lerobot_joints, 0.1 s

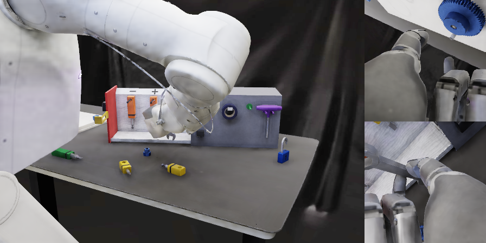R joints 41 -67 19 101 117 -22 -13, 439 -177 82, 95 23 -21, 26 -96 12, 9, tips -39 -91 192, -37 -105 191, -23 -77 97, -3 -80 91, 15 -86 82. L joints 49 -58 20 51 -72 -2 17, 541 435 65, 31 -55 -78, 87 48 0, 42, tips -46 74 199, -44 123 199, -20 77 100, 0 78 93, 19 82 85. Camera -416 -695 397, 84 46 -29, 48 -87 0
{"right_j1.pos": 41.1, "right_j2.pos": -66.6, "right_j3.pos": 18.8, "right_j4.pos": 101.1, "right_j5.pos": 117.2, "right_j6.pos": -22.3, "right_j7.pos": -13.1, "right_grip.pos": 10, "right_thumb_x.pos": -39.3, "right_thumb_y.pos": -90.7, "right_thumb_z.pos": 191.6, "right_index_x.pos": -36.8, "right_index_y.pos": -104.8, "right_index_z.pos": 190.8, "right_middle_x.pos": -23.0, "right_middle_y.pos": -77.4, "right_middle_z.pos": 97.4, "right_ring_x.pos": -2.8, "right_ring_y.pos": -79.7, "right_ring_z.pos": 90.9, "right_little_x.pos": 15.0, "right_little_y.pos": -86.4, "right_little_z.pos": 81.6, "left_j1.pos": 48.8, "left_j2.pos": -58.2, "left_j3.pos": 20.4, "left_j4.pos": 51.5, "left_j5.pos": -72.2, "left_j6.pos": -1.5, "left_j7.pos": 17.4, "left_grip.pos": 43, "left_thumb_x.pos": -45.8, "left_thumb_y.pos": 73.9, "left_thumb_z.pos": 199.1, "left_index_x.pos": -43.9, "left_index_y.pos": 123.3, "left_index_z.pos": 199.0, "left_middle_x.pos": -20.3, "left_middle_y.pos": 76.6, "left_middle_z.pos": 99.8, "left_ring_x.pos": 0.1, "left_ring_y.pos": 78.4, "left_ring_z.pos": 93.4, "left_little_x.pos": 19.3, "left_little_y.pos": 82.4, "left_little_z.pos": 85.1}

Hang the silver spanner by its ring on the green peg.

{"right_j1.pos": 32.9, "right_j2.pos": -77.3, "right_j3.pos": 27.8, "right_j4.pos": 98.2, "right_j5.pos": 112.0, "right_j6.pos": -24.8, "right_j7.pos": -22.9, "right_grip.pos": 0, "right_thumb_x.pos": -39.3, "right_thumb_y.pos": -90.7, "right_thumb_z.pos": 191.6, "right_index_x.pos": -36.8, "right_index_y.pos": -104.8, "right_index_z.pos": 190.8, "right_middle_x.pos": -22.9, "right_middle_y.pos": -77.3, "right_middle_z.pos": 97.5, "right_ring_x.pos": -2.8, "right_ring_y.pos": -79.7, "right_ring_z.pos": 90.9, "right_little_x.pos": 14.9, "right_little_y.pos": -86.5, "right_little_z.pos": 81.5, "left_j1.pos": 48.8, "left_j2.pos": -58.2, "left_j3.pos": 20.4, "left_j4.pos": 51.5, "left_j5.pos": -72.2, "left_j6.pos": -1.5, "left_j7.pos": 17.4, "left_grip.pos": 46, "left_thumb_x.pos": -45.6, "left_thumb_y.pos": 74.2, "left_thumb_z.pos": 199.1, "left_index_x.pos": -43.8, "left_index_y.pos": 122.8, "left_index_z.pos": 198.9, "left_middle_x.pos": -20.3, "left_middle_y.pos": 76.6, "left_middle_z.pos": 99.8, "left_ring_x.pos": 0.1, "left_ring_y.pos": 78.4, "left_ring_z.pos": 93.4, "left_little_x.pos": 19.3, "left_little_y.pos": 82.4, "left_little_z.pos": 85.1}
